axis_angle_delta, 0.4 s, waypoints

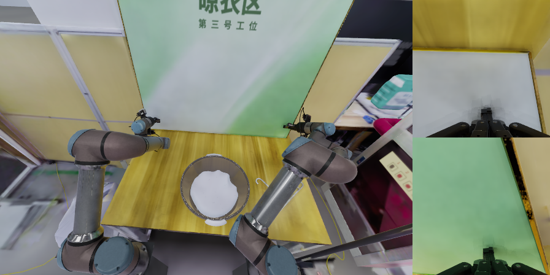R 849 -595 124, 67 43 -60, 14 -87 -48, 0. L 872 407 122, 86 0 -50, 0 100 0, 0. Camera -81 -21 942, 69 2 -72, 5 -100 2

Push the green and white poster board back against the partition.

right position: 2.8 0.0 -0.2; rotation: 0.68 0.70 0.23 0.2; gripper: 0.0
left position: 3.1 0.0 0.0; gripper: 0.0
